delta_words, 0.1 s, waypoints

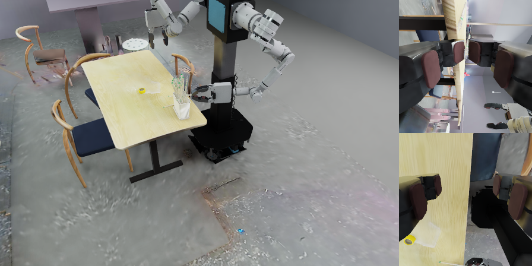R -323 1017 2156, 1 100 0, 89 -1 46, 101. L -55 1168 1683, -99 3 -10, -3 -100 0, 17. Camera 1186, 0 67 74, 100 0 0

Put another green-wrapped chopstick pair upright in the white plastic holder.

R right 0 L up 15 near 5 tipaway 0 close 1
